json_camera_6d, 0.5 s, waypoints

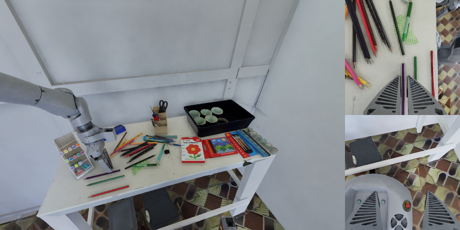R 241 636 697, -2 62 78, 100 0 2, 119. L -309 263 687, 21 87 44, 27 38 -89, 15. Base. Camera 647, -1 -81 -59
{"right": {"position": [0.241, 0.636, 0.697], "rotation": [-0.012, -0.781, 0.624, 1.000, 0.001, 0.020], "gripper": 0.119}, "left": {"position": [-0.309, 0.263, 0.687], "rotation": [0.940, -0.303, 0.156, 0.269, 0.379, -0.885], "gripper": 0.015}, "base": [0.000, 0.000, 0.000]}

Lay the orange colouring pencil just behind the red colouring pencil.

{"right": {"position": [0.241, 0.637, 0.697], "rotation": [-0.012, -0.781, 0.625, 1.000, 0.001, 0.020], "gripper": 0.119}, "left": {"position": [-0.309, 0.255, 0.681], "rotation": [0.940, -0.304, 0.156, 0.269, 0.381, -0.885], "gripper": 0.016}, "base": [0.000, 0.000, 0.000]}
